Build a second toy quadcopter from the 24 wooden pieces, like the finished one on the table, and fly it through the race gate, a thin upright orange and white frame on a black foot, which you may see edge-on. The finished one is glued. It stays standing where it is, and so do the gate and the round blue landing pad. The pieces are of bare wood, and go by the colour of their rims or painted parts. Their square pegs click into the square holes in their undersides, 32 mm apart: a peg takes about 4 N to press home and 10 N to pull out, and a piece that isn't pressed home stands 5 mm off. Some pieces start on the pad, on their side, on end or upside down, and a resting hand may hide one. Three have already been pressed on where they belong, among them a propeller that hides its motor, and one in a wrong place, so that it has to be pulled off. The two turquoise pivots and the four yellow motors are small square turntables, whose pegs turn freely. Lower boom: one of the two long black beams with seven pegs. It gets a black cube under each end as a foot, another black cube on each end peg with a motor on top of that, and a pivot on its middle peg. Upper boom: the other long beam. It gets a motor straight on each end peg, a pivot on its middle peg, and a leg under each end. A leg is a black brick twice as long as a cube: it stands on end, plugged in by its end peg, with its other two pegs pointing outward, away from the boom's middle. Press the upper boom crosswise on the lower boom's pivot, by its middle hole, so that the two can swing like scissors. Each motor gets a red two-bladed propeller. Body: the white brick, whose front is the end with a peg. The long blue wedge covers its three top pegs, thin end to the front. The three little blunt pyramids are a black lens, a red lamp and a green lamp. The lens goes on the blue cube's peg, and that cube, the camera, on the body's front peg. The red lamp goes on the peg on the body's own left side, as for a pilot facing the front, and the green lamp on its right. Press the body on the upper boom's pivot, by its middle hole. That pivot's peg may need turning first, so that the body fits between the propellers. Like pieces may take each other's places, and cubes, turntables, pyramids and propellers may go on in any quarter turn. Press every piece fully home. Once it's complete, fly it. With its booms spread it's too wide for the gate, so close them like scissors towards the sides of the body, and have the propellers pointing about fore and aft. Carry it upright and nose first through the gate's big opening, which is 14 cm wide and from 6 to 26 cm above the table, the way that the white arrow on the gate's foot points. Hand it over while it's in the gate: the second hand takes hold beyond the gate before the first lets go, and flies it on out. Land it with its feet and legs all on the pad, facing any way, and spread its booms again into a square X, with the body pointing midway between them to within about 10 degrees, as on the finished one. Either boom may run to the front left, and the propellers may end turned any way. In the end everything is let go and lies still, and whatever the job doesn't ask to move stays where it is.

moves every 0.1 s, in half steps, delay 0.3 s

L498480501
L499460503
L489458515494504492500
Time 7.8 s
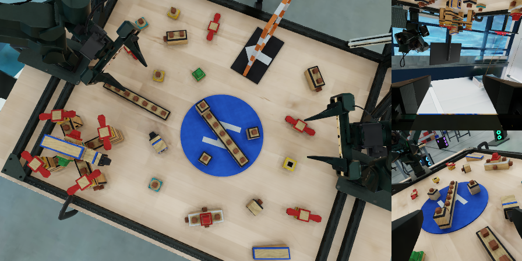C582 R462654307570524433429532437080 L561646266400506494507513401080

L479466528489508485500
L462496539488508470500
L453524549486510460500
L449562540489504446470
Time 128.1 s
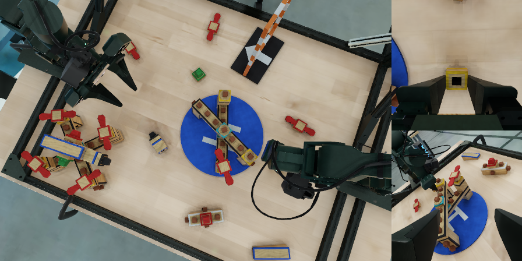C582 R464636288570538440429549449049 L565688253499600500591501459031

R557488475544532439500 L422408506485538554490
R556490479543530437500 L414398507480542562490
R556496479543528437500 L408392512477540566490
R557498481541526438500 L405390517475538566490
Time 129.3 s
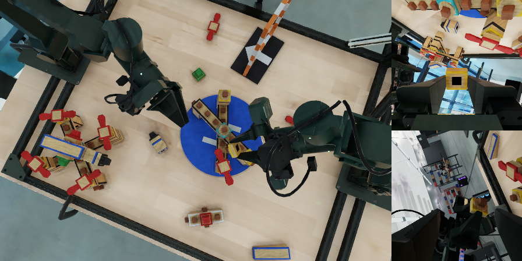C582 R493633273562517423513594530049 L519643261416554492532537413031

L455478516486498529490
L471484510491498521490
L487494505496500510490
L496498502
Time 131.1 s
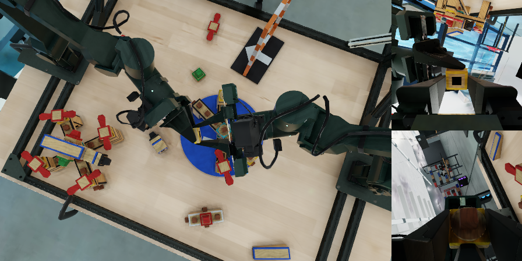C582 R499635264562517423513594531031 L498634267402517489516530406031

L500500500500500500519
L501500502500500500519
L519496503500500500515
L538492504
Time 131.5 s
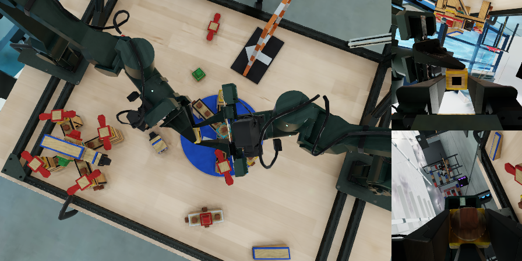C582 R499635264562517423513594531031 L498634267402517489516530406031

L562488505493508494500
L578484500487516490500
L591488500481526486500
L598494501480530482500
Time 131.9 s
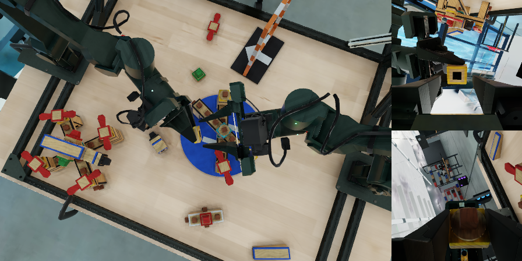C582 R499635265562517423513594531031 L503633268402517489515529406049

R502504506495496509490 L602506501479532480500
R504510509490494519490 L605516498478534483500
R508522520481490538490 L608528499478536483500
R513528527473486550490 L610536498481536484500
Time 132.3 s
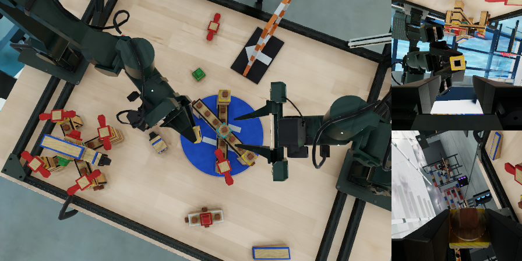C582 R499635265562517423513594531031 L521631268404527504501517401049

R514532533466480559490 L606544500482534483500
R512536534464478565490 L600552500485532485500
R509538537462478565490 L574544502490526487500
R509538537462476565490 L553534502494518490500
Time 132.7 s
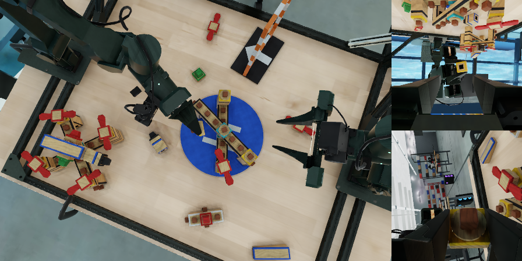C582 R501640269563523426484597517030 L543636267411539522478504402049

R506538536463474563490 L524514501497508497500
R504536537463472563490 L507504501
R503534538462470561490
R502536536460468562490
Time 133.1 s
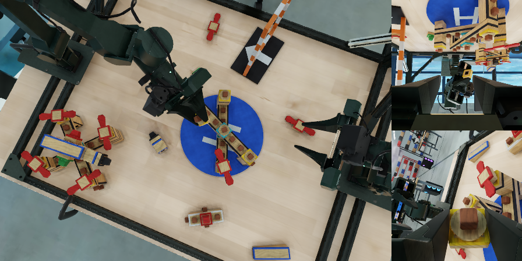C582 R503647277563534430442581487030 L556644268419548533463500407049

R499536535462468561490
R497538536462468561490
R498536531467470552490
R498532527471474544490
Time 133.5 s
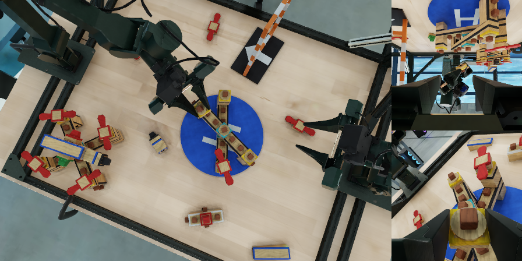C582 R504654285562543434422543455030 L557644268419548533462500407049

R497534514483484527490
R497538508491492515490
R499524503498496505490
R498508501
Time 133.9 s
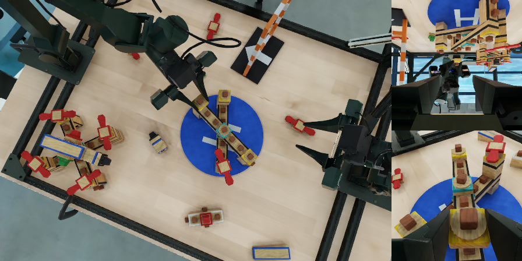C582 R503661291559550436425504434030 L557644268419548533463500407049

hold
hold
hold
hold
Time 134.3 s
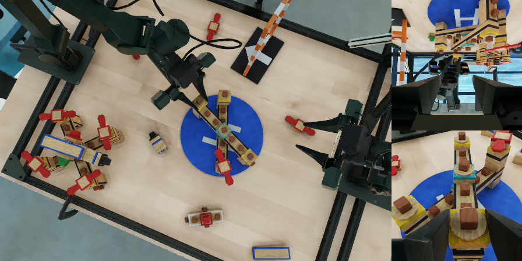C582 R503665291558551437427500432030 L557644268419548533463500407049

R499506498
R499512498503500503490
R499512498
R500508500
R500506500
R500508500
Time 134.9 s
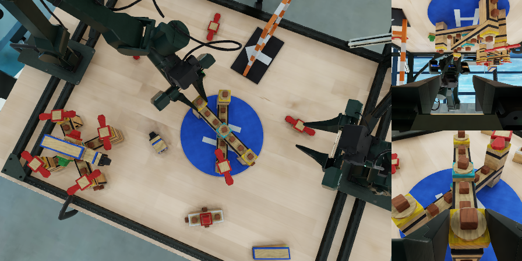C582 R503666291558552437427500432030 L557644268419548533463500407049

R500506500
R502506499
R501504502
R499502503
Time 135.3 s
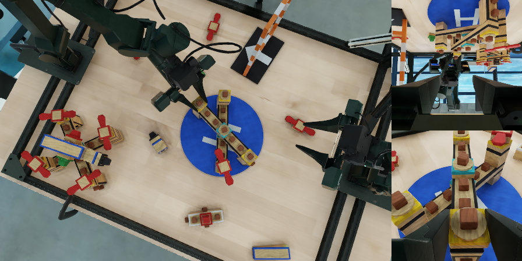C582 R503667291558552437427500432030 L557644268419548533463500407049

R496502502
R496502500
R497502497
R500502496
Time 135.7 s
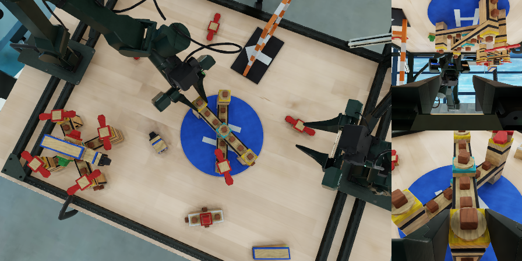C582 R503668291558552437427500432030 L557644268419548533463500407049

R503502497
R504502500
R503504501
R501510502
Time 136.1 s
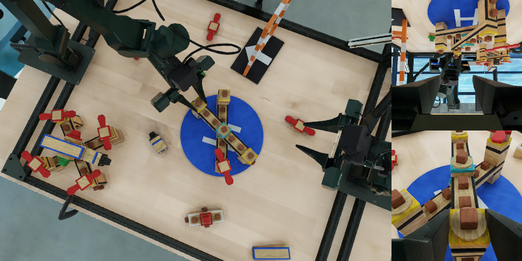C582 R503668291558552437426500432030 L557644268419548533463500407049

R498514501
R496516502499500503490
R496516502
R496516502502500504490
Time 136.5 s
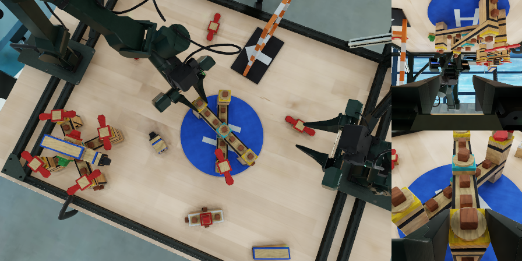C582 R503669291558552437427500432030 L557644268419548533463500407049

R496514502
R496510500
R496510502
R496510502
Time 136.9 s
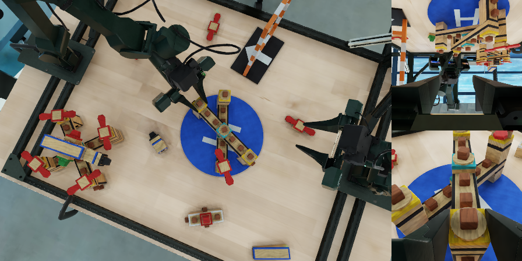C582 R503670291558551437426500432030 L557644268419548533463500407049

R499500498
R501494497500500500490
R502494499
hold
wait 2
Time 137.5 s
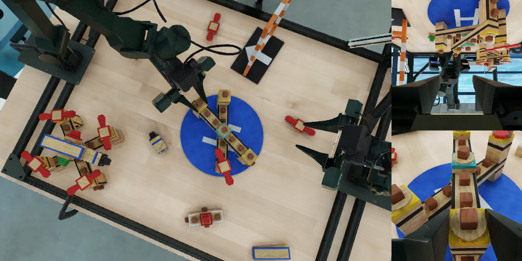C582 R503670291558552437427500432030 L557644268419548533463500407049

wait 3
R500500500
R498496501
R497500499
R498508501501498502490
R498514501
R496518502
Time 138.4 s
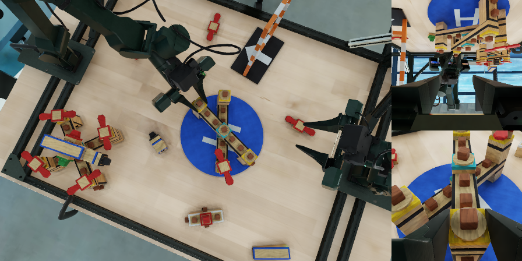C582 R503669291558552437427500432030 L557644268419548533463500407049

R494518502502500504490
R494518502502500506490
R494516500500500506490
R496512500
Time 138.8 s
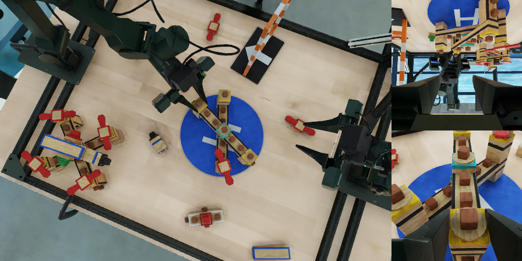C582 R503670291559551437427501432030 L557644268419548533463500407049

R496510500
R496510502
R500504500501500502490
R502498499500500500490
R501496497499500498490
R501494497
R499496498
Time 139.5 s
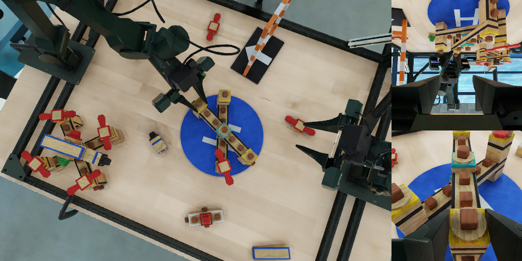C582 R503670291559551437427500432030 L557644268419548533463500407049

hold
hold
hold
hold
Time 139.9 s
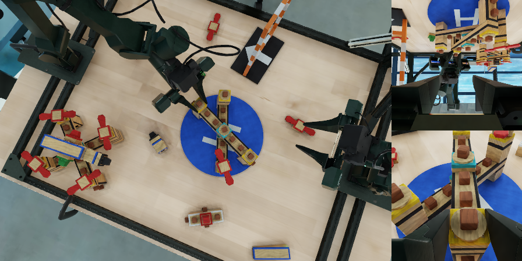C582 R503670291558552438427500432030 L557644268419548533463500407049

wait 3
R500500500
R500500500500500500520
R500500500500500500520
R491488510500500500515
R482476520
R491470541497484514500
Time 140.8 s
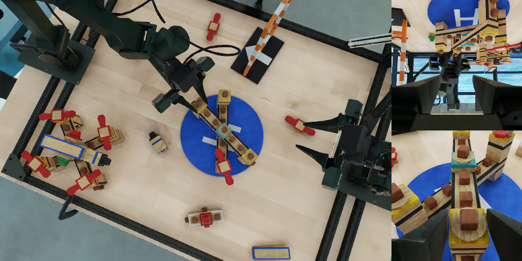C582 R503670291558552438427500432040 L557644268419548533463500407049

R499472555494470528500
R505474569491452542500
R506476578491444547500
R504478583492436549500
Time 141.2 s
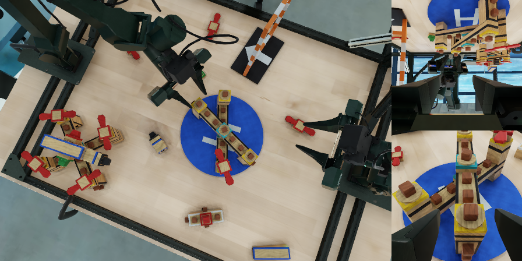C582 R501666296559555440431495428049 L557644268419548533463500407049

R497480581491434547500
R497484581490432545500
R495490582492432544500
R502496584495430541500
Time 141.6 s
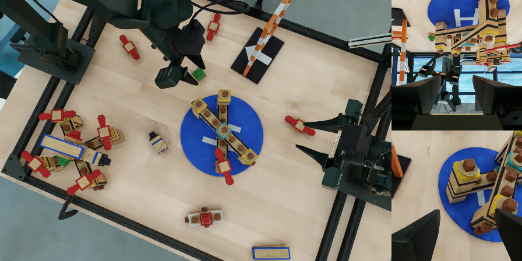C582 R501661312558572461470474408049 L557644268419548533463500407049

R507504586499428539500
R520518587502426536500
R529530586503424533500
R536548589506422530500
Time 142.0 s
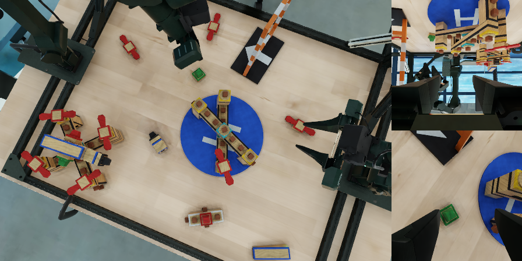C582 R501660328547587484524469408049 L557644268419548533463500407049

R540558592510424529500
R535572590512428525500
R527576588514432523500
R515570559510458513500
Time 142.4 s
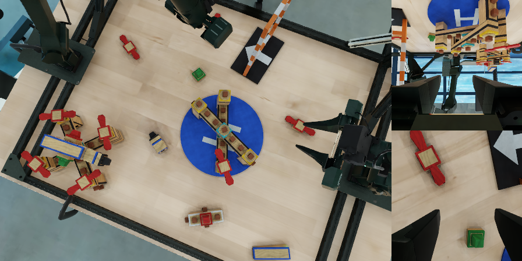C582 R505665343530595504568481429049 L557644268419548533463500407049

R510554535506482504500
R503530512
R502510504
hold
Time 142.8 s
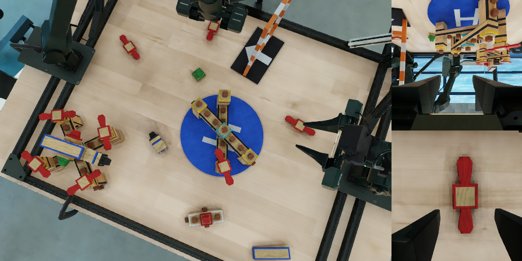C582 R510681360509597522594499465049 L557644268419548533463500407049

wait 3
R502520506
R505536511
R505546511498500501492
R503540512500498500492
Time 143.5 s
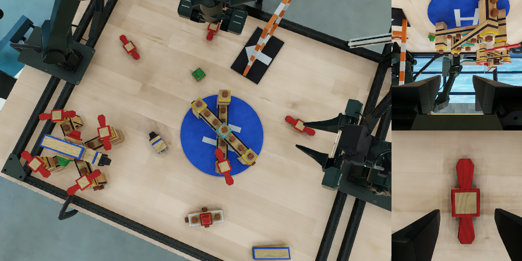C582 R511684361509597523594500465049 L557644268419548533463500407049

R502524506501500502474
R500510500501500502478
R502500499500500500487
R500500500500500500490
